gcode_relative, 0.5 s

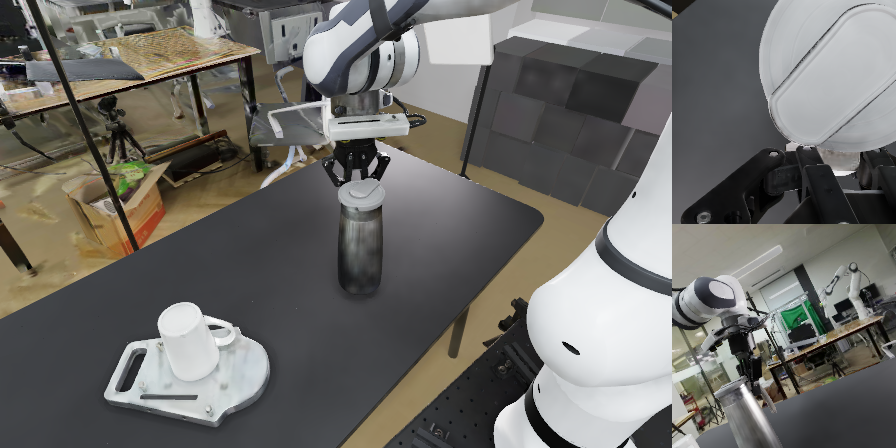R 487 -45 221, -20 10 -97, 52 85 -2, 26. Camera 5 398 687, 60 -49 -63, -63 -78 0

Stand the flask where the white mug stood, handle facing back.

G91 G1 X-23.3 Y-99.0 Z0.2 A-0.1 B0.1 C-33.8 S0.0
